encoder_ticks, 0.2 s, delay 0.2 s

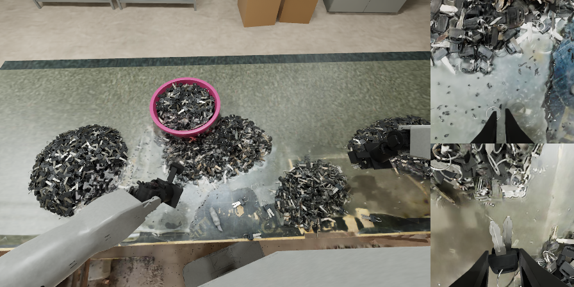R joints -22 -88 79 88 -14 -9 32, 265 -638 99, 0 0 -100, 96 -29 0, 28. L joints 44 49 -92 -103 71 37 -16, 424 93 104, 21 -33 -92, -73 -68 8, 8. Torso joints -54. Base. Head -20 63. Camera 179 33 897, 43 -16 -89, -35 -94 0
1796,1043,2945,3054,1892,1942,2411,28,2549,2610,1001,880,2857,2472,1863,8,-54,0,0,2048,1817,2768

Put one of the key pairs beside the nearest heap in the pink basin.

1796,1043,2945,3054,1892,1942,2412,12,2546,2611,997,879,2857,2475,1865,9,-54,0,0,2048,1817,2768
